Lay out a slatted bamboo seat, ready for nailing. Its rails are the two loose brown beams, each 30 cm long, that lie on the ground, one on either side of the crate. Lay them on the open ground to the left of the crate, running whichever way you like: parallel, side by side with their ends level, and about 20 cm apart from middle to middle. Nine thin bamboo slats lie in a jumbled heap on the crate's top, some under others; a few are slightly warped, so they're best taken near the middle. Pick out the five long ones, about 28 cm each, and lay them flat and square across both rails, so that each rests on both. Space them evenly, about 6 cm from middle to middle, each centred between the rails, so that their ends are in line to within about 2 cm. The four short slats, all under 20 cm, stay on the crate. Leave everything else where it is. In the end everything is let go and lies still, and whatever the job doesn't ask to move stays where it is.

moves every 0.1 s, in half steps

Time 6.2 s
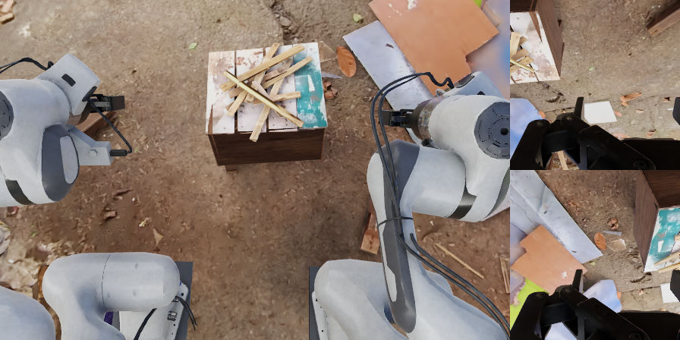C572 R582694340502588548400500505088e560651192 L421690347501586551400501500088e433652196

R506516500496502501500 L482518506493510502500
R515532498494504500500 L466534514486520505500
R526556496487506503500 L436562525477536511500
R538574495485510502500 L415580536467548515500
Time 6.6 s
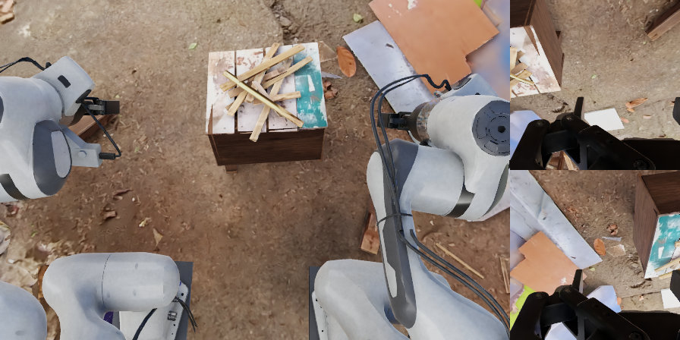C572 R583698340501589545400499506088e560650193 L416696348503589546401499510088e431648200

R553594495481514503500 L395596548460560519500
R563606495477516500500 L386606558454566519500
R565618496475518502500 L379612564449570522500
R567624496473518501500 L372614567447572524500
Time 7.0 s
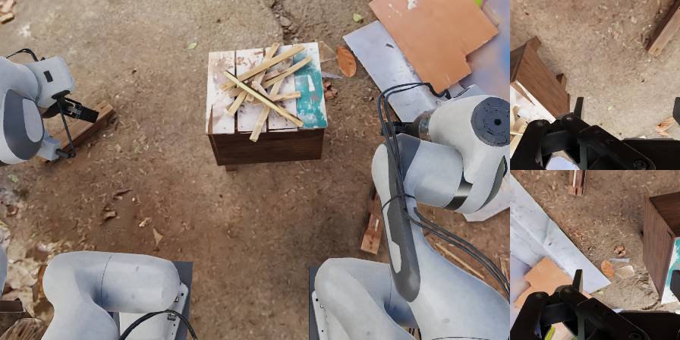C572 R589714338502594534401497512088e559643200 L401712353508596527409495541088e422635219

R565630498473518501500 L367616570446574526500
R562632499471518501500 L363614569446576528500
R556634500471518501500 L359614568459554523500
R554636499471520501500 L357614567471534517500
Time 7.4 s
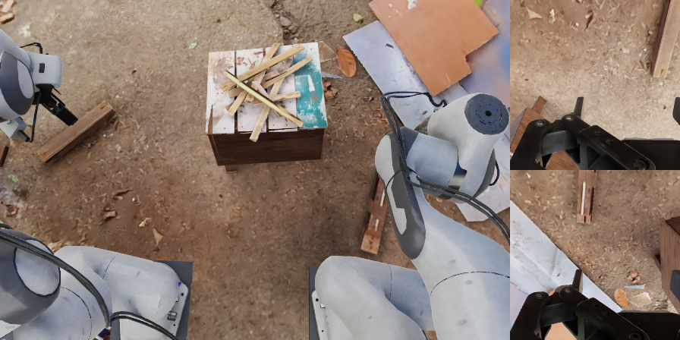C572 R595733337501598520402497520088e560633216 L383730361503600505427499569088e420625251

R549638500471520501500 L359614570485518511500
R548640500471520501500 L361614570492510506500
R545640501475516500500 L361616570496506507500
R544638505480512499500 L360618572496504507500
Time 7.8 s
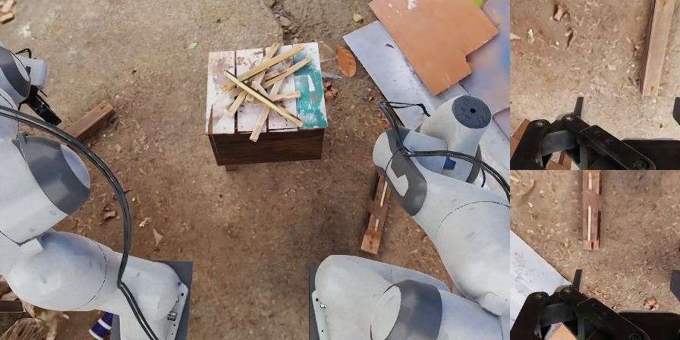C572 R599753335500600508404498527088e565625237 L365747368503600501430501572088e424628279

R541638508488508499500 L361626570496504507500
R537640507492506498500 L363634569496504507500
R531640508494504499500 L370644566497504505500
R523640508 L379648564497504505500
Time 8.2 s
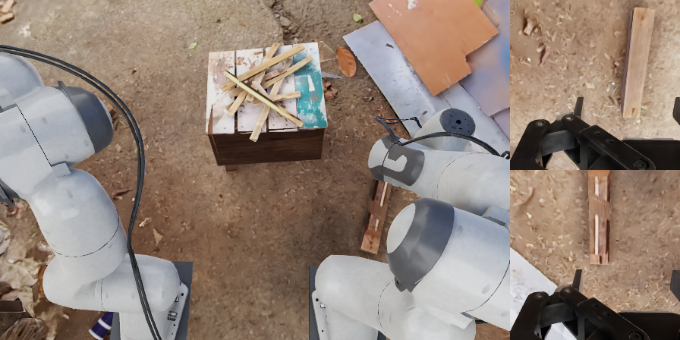C572 R602773335501600504405500530088e571624260 L347766375500600500430500572088e423640305

R516632510 L392654562
R516626512 L405656559
R515612514 L427652552
R513602514 L443646546
